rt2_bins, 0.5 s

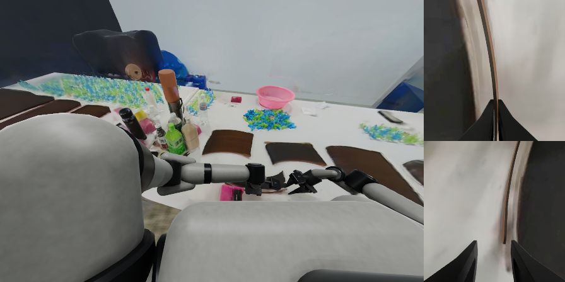R 308 -297 45, -12 56 -82, 98 21 0, 30. L 315 -135 15, -3 -19 -98, -98 19 -1, 3. Base. Camera 63 61 632, 70 1 -72, 0 -100 -1

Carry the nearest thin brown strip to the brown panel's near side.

0 127 133 121 129 128 127 168 128 128 128 128 128 128 255 128 128 128
